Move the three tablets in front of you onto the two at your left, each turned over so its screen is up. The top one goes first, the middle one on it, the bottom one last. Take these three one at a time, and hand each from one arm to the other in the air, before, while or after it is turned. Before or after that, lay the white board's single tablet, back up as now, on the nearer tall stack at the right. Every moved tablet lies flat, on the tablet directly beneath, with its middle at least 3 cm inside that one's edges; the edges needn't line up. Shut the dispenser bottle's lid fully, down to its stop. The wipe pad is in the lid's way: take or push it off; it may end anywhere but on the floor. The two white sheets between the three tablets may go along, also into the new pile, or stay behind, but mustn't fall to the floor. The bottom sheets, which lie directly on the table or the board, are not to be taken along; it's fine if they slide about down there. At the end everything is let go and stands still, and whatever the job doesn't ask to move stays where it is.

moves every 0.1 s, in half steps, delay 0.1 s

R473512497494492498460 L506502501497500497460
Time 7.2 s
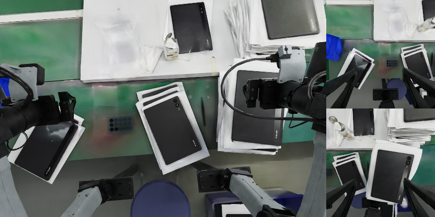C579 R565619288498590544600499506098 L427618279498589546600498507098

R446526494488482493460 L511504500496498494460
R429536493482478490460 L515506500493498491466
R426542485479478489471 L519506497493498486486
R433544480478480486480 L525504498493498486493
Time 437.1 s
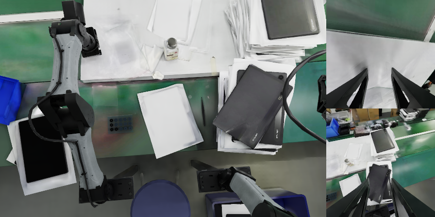C579 R579582279515566574598500479046 L428679353496594534481465592050

L530506506497514503500
L528506506497514503500
L529508504497514503500
L528508501497512503500
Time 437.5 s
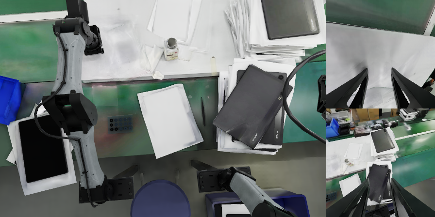C579 R579582279515566574598500479046 L430679355496594535485465592050

L532506503498514504500
L531506505498514504500
L529506504498512504500
L524506504498510504500
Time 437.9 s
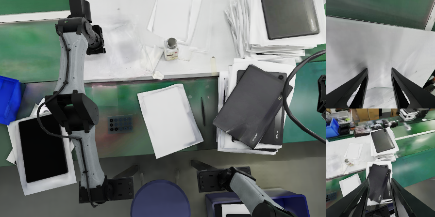C579 R579582279515566574598500479046 L433679355496594535489465593050

L520506500497508503500
L518506499497508503500
L516506498497508501500
L517506496497508501500
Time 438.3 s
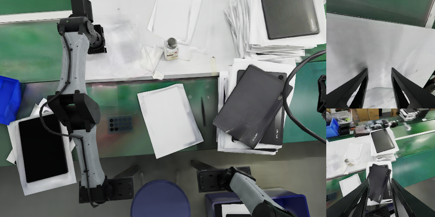C579 R579582279515566574598500479046 L433679356496594535489465593050

L517506496497508501500
L517506496497506501500
L517506496497506501500
L517506496497506501500
L517506496497506501500
L517506496497506501500
L514506497497506501500
L512506498
L508504497
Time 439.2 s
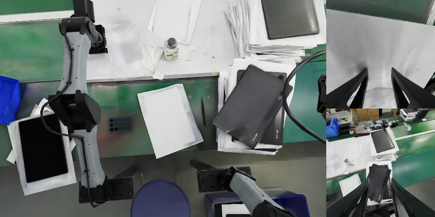C579 R579582279515566574598500479046 L435679356496594535492465593050

L503506497
L502504496
L499504497
L502506496
L502504496
L500504496
L500506496
L502506496
L483494495
L465484491
L454460486
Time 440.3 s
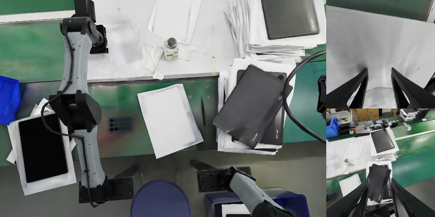C579 R579582279515566574598500479046 L435679356496594535493465593050

L446442483
L442424473
L447420462
L447422446499502497500
